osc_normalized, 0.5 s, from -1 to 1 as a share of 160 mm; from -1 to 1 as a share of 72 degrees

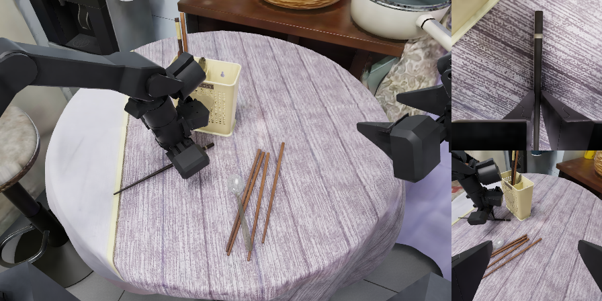R 209 -204 265, 66 56 -50, 64 -77 0, 86. L 326 104 14, 12 -17 -98, -81 -58 0, 5. Camera -95 2 550, 63 1 -77, 2 -100 1

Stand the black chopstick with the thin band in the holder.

[0.000, 0.000, 0.000, 0.000, 0.000, 0.000, -1.00, -0.008, 0.001, 0.218, -0.001, -0.001, 0.001, 1.00]
